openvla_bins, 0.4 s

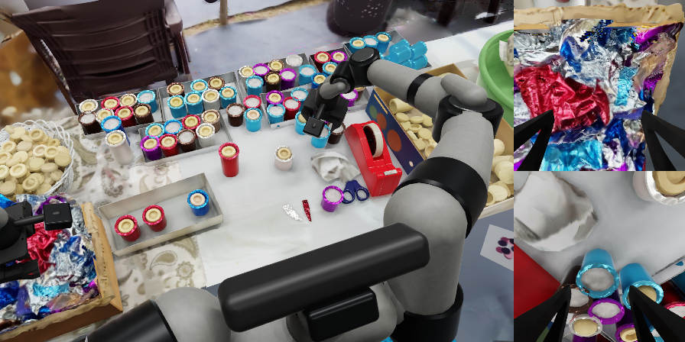R 173 -123 1036, 0 53 85, -91 -36 22, 59. L -422 153 719, 1 53 85, 38 79 -49, 88. Camera 900, 0 -53 -85

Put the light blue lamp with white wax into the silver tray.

128 142 148 128 128 128 172 128 128 128 128 128 128 255
